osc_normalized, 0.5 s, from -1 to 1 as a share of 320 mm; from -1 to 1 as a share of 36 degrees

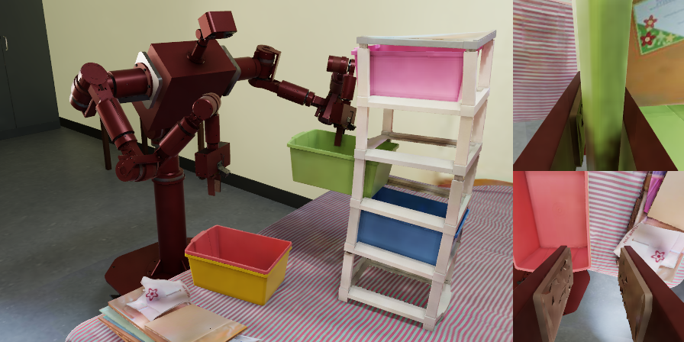R 375 -165 424, 0 0 -100, 37 -93 0, 26. L 456 354 495, 8 -29 -95, 26 -92 30, 8. Camera 1510 -999 1000, -70 63 -34, 67 75 0

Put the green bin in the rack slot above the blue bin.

[0.000, 0.000, 0.000, 0.000, 0.000, 0.000, 0.31, 0.090, 0.028, -0.003, -0.001, 0.015, 0.011, 1.00]
